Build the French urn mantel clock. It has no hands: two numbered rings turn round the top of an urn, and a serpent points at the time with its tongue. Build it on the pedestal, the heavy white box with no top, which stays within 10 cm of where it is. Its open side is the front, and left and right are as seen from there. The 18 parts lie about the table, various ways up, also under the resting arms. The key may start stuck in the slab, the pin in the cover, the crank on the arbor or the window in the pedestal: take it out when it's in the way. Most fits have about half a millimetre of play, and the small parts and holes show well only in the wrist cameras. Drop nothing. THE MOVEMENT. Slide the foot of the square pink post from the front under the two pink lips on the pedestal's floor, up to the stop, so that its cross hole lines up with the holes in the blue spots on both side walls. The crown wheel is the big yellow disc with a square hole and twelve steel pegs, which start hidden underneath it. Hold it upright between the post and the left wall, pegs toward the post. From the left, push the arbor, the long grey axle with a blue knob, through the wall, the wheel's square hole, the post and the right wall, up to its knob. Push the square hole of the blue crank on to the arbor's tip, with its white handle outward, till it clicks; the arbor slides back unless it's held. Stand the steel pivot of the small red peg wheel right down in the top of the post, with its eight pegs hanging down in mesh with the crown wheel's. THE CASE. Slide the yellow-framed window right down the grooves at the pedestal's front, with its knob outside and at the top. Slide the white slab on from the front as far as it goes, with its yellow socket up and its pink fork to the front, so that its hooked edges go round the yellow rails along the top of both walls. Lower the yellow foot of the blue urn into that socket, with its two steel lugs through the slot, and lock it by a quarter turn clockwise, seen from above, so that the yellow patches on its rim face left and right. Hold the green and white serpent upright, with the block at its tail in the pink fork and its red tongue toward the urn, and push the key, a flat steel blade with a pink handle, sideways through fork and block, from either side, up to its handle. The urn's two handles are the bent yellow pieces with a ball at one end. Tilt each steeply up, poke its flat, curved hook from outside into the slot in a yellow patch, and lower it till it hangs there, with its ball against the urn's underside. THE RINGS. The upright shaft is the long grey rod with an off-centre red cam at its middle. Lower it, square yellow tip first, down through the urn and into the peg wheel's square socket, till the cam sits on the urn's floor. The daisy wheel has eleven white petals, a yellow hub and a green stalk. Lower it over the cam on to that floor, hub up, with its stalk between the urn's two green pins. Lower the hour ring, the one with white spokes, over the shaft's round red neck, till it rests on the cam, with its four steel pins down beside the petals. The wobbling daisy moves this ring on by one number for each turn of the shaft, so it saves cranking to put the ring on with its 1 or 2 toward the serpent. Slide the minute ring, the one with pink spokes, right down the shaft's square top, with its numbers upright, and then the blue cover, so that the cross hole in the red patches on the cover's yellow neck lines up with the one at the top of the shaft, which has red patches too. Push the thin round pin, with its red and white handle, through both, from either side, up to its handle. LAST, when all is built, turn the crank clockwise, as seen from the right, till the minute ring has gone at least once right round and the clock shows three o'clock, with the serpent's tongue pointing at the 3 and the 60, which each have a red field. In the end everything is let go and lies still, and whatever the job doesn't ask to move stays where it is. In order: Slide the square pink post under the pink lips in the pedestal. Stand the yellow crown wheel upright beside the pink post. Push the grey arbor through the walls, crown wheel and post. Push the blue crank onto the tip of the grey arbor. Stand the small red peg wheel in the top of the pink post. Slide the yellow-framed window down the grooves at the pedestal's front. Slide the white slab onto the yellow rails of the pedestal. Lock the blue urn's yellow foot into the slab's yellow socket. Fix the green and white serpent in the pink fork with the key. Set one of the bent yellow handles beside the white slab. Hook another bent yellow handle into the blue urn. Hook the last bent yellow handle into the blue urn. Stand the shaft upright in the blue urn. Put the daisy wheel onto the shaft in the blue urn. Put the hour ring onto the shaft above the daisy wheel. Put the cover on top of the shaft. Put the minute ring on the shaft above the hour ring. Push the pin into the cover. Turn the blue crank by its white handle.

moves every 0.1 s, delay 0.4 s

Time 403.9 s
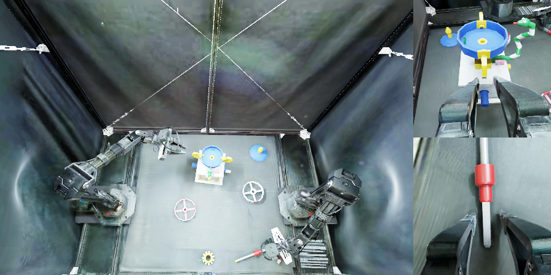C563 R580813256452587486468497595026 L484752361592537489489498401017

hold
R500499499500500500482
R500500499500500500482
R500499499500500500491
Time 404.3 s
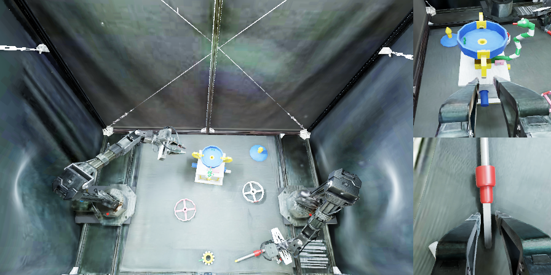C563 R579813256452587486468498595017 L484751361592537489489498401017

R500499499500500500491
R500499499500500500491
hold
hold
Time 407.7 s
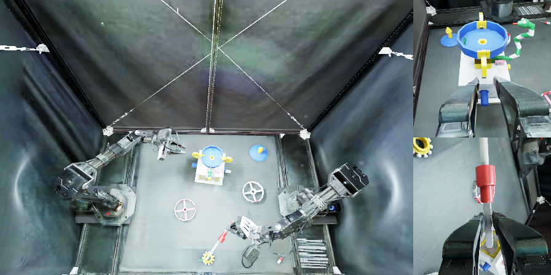C563 R527759276425565509440427533009 L484751361592538489489498401017

R479472540520497499491
R480471542520497499491
R483471543520497498491
R484472543519498497491
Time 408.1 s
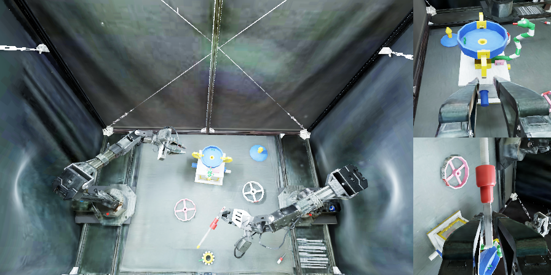C563 R518750289423561520439421507009 L484751361592538489489498401017

R487472543519498496491
R488472545520499496491
R491474543518499495491
R492474540517499495491
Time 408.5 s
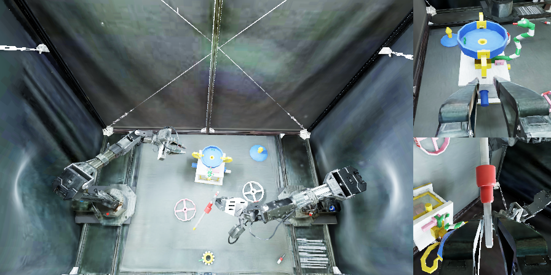C563 R512741303423556531437424483009 L484751361592538489489498401017

R495480531512500496491
R497481531512500496491
R498480533514499495491
R498481530512500496491
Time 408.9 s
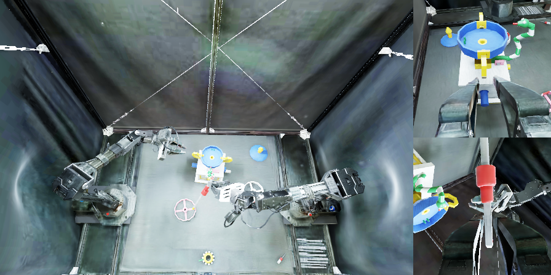C563 R508732318426553542433436462009 L484751361592538489489498401017

R499481532512501495491
R501479534514500493491
R501482530512500494491
R504483532512501493491
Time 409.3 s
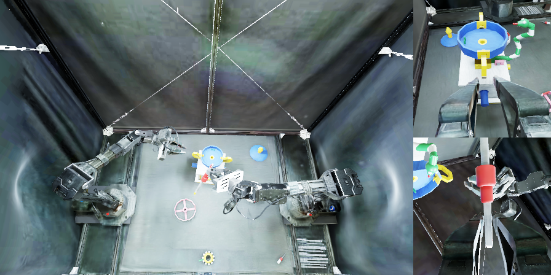C563 R507726329429550549430448451009 L484751361592538489489498401017

R505481535513500492491
R504485529511501494491
R505488529510501493491
R506489527510501492491
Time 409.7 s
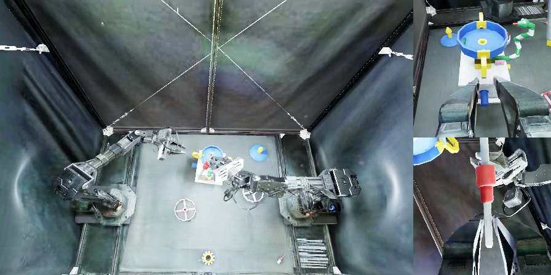C563 R508720340433548556426463444009 L484751361592537489489498401017

R507488527510501492491
R506492519506501495491
R505500512504501496491
R504505507503500496491
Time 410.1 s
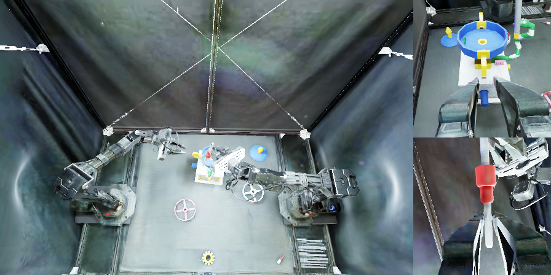C563 R509716349437546562424479439009 L484751361592537489489498401017

R504509506502500495491
R505510508502500495491
R505509507502500496491
R505509506502500496491
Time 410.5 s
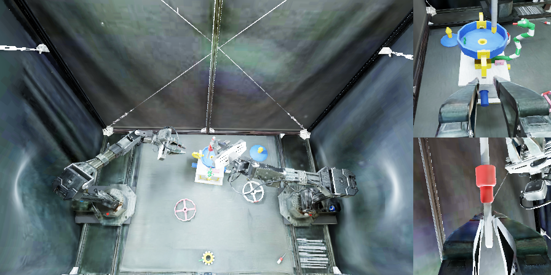C563 R511715355441546566422489438009 L484751361592537489489498401017

R505508506502501496491
R505506506502500496491
R504504506502500497491
R503503505
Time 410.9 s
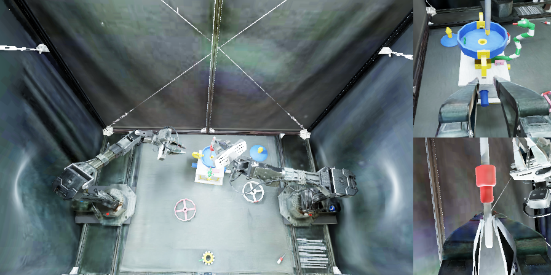C563 R513718357443548567422494438009 L484751361592537489489498401017

R502500503
R501500502
R502500503
R501499502
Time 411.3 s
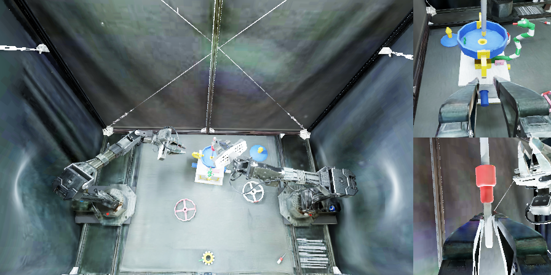C563 R513720358445549567422498437009 L484751361592537489489498401017

hold
hold
hold
hold
hold
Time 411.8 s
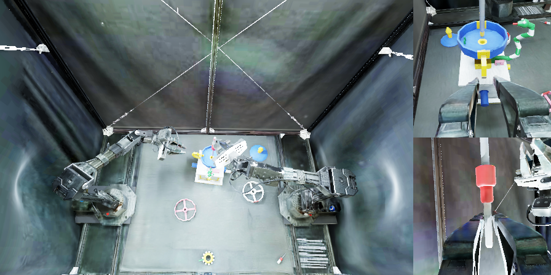C563 R514721358445549568422499438009 L484751361592537489489498401017

hold
R500503500500501500491
R500506500
R499508500499502500491
R498508499
R498507500
R498507499
R497505498
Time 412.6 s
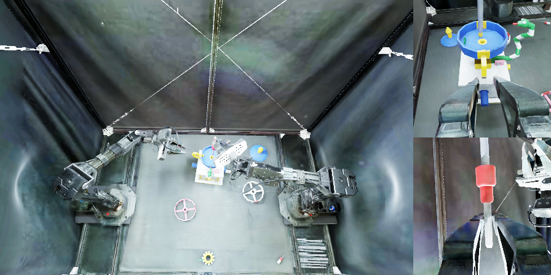C563 R514721359446549568421500438009 L484751361592537489489498401017

R498504499
R497504498
R497504499
R498503499
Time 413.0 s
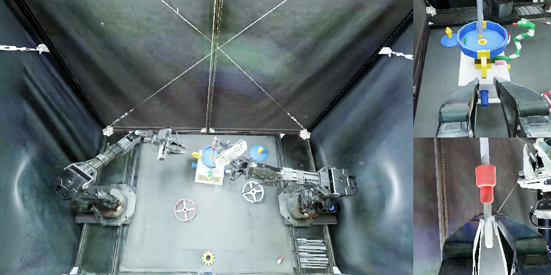C563 R514722359447549569421499439009 L484751361592537489489498401017

R499502499
hold
hold
R499500498
R499500497
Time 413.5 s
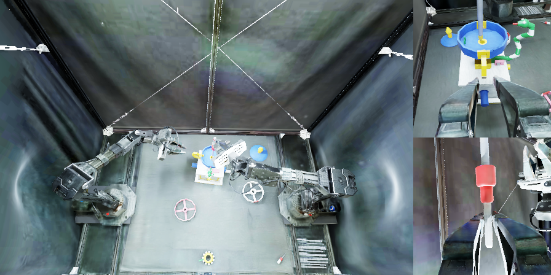C563 R514723359447550569420499439009 L484751361592537489489498401017

R498501496
R499500496
R499500497
hold
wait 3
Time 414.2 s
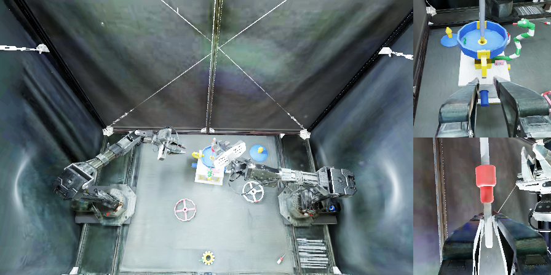C563 R513724358447550569421499439009 L484751361592537489489498401017

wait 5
R500500501
R500502501
R500503502499501500491
R500504502
R500504502
R501504502
R501505502
R501507502
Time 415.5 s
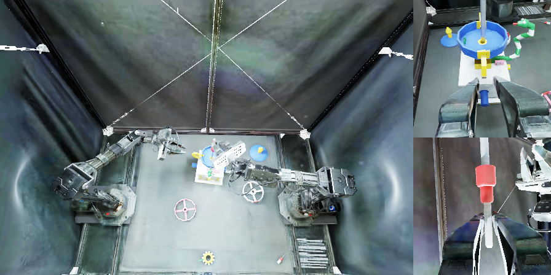C563 R513724358447550569420499439009 L484751361592537489489498401017

R501509502
R501510501
R501510501
R501509501
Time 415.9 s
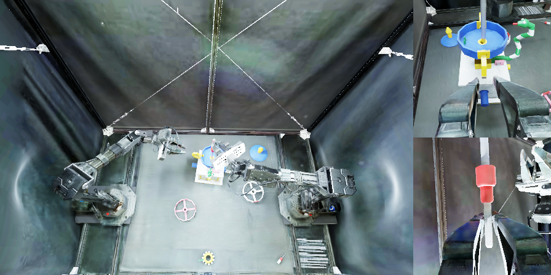C563 R513725358447550569420499440009 L484751361592537489489498401017

R501509501
R501509502
R501510502
R501511502
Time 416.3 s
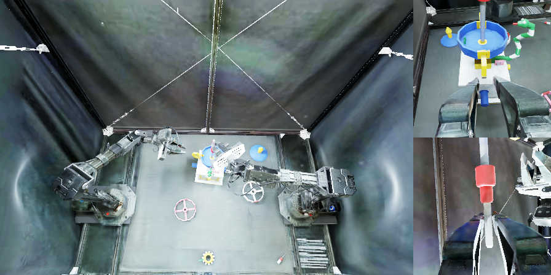C563 R513727358447550569420499440009 L484751361592537489489498401017

R501514501
R501515501
R501517501
R501517501
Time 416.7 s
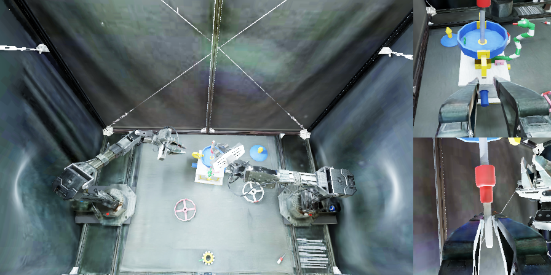C563 R513729358447550569420499440009 L484751361592537489489498401017

R501516501
R501516501
R500516501
R500516501
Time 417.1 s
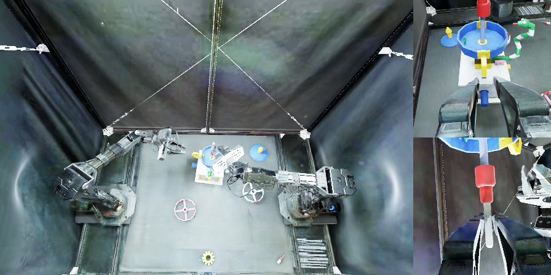C563 R513734358447550569420498440009 L484751361592537489489498401017

R501512502
R501509500
R502509501
R501511500
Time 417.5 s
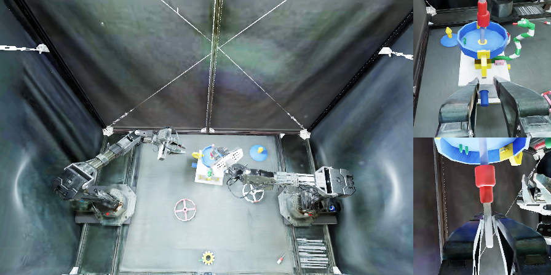C563 R513738358447550569420498440009 L484751361592537489489498401017

R501511501
R501511501
R501510501
R501507501
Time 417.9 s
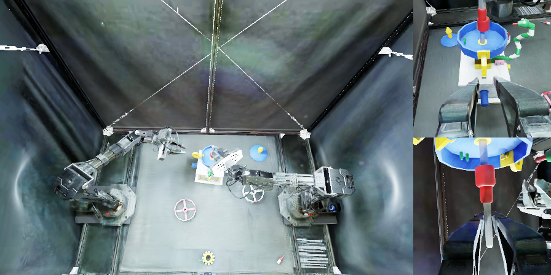C563 R513741358447550569420498440009 L484751361592537489489498401017

R501505501
R501504500
R502504501
R501503501
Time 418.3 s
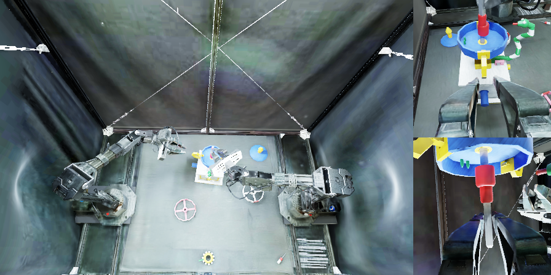C563 R513744358447550569420498440009 L484751361592537489489498401017

R501503500
R501502500
hold
hold
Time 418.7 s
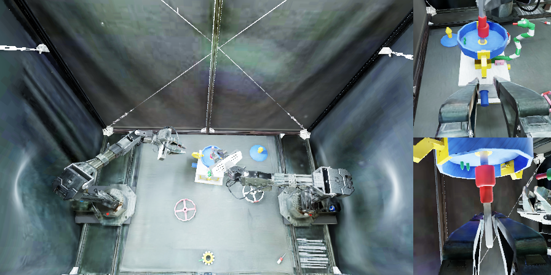C563 R513744358447550569420498440009 L484751361592537489489498401017

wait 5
R500501500
R500502500
R500502500
R499502500
R499502500
R499501500
R499501500
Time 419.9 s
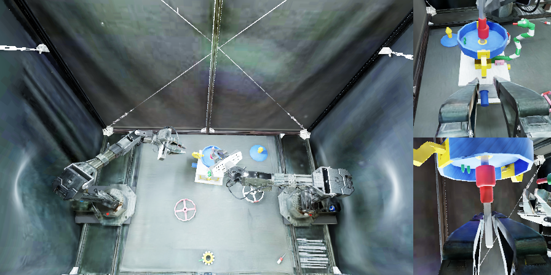C563 R513745358448550569420498440009 L484751361592537489489498401017

R499500500
R499500499
R499502500
R499502500
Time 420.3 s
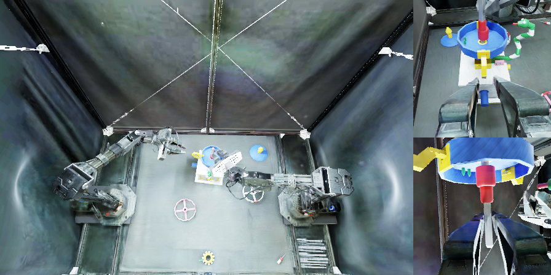C563 R513746358448551569420498440009 L484751361592537489489498401017

hold
R499501500
R499502500
R499502500
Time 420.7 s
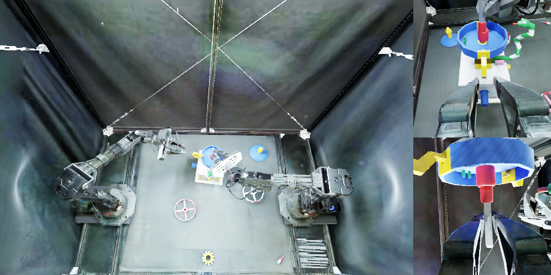C563 R514747358448551569420498440009 L484751361592537489489498401017

R499501500
R499502500
R499501500
R498502500
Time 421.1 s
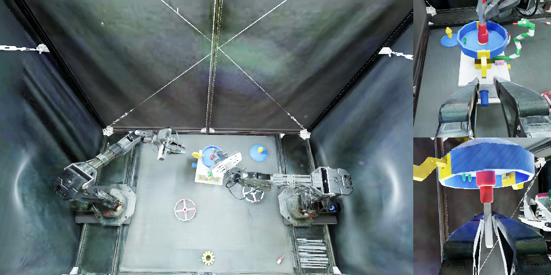C563 R514748358448551569420498440009 L484751361592537489489498401017

hold
R499502499
hold
R499502499
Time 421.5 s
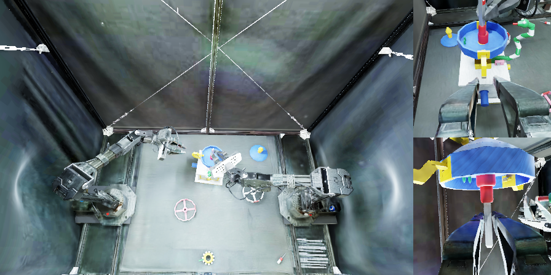C563 R513749358448550569420499440009 L484751361592537489489498401017

R499501499
R499502499
hold
R499501500500500499514
R499502499499500499512
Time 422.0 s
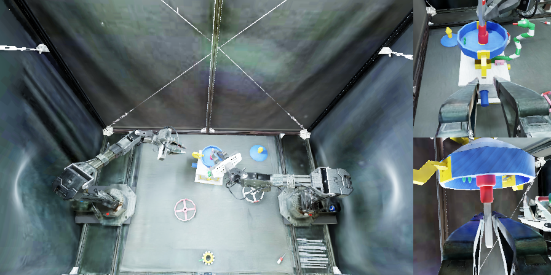C563 R513749358448550569420499440009 L484751361592537489489498401017

R500500500500500500509
R500496500
R500495500
R501496501
R505492495
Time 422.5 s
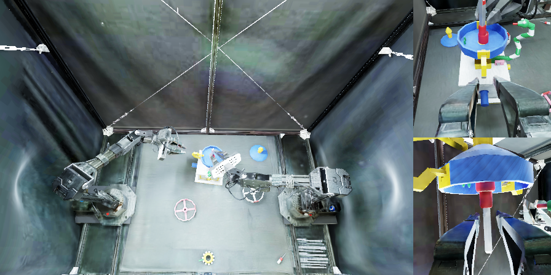C563 R513751358448551568420499440020 L484751361592537489489498401017

R509488488
R514482479
R517480473
R521487472494500503535
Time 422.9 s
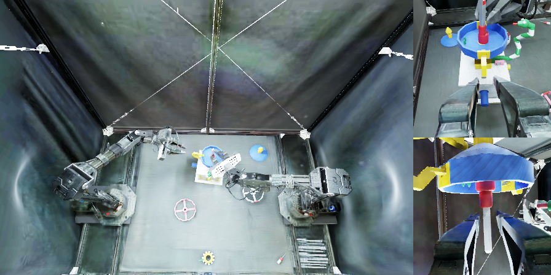C563 R513750358448551569420499440020 L484751361592537489489498401017

R524497472488500505535
R524506471483500507522
R524511469480501507500
R515509476486500505500
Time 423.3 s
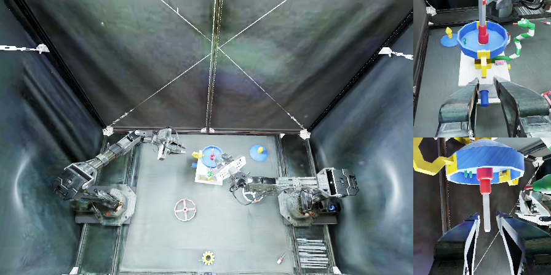C563 R518745351448551569420498440026 L484751361592537489489498401017

R507515475485500503500
R503522471482501502500
R502520475485501502500
R501521472485501501500
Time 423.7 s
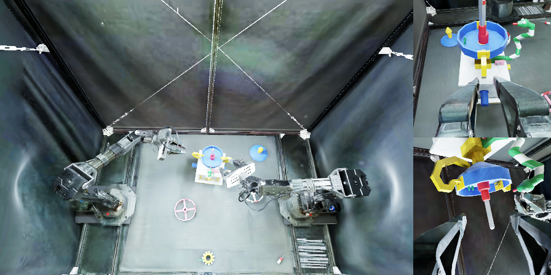C563 R527746342444559559420482443054 L484751361592537489489498401017

R500523470483502500500
R499521473485502500500
R498523471484502499500
R498527468483503498500
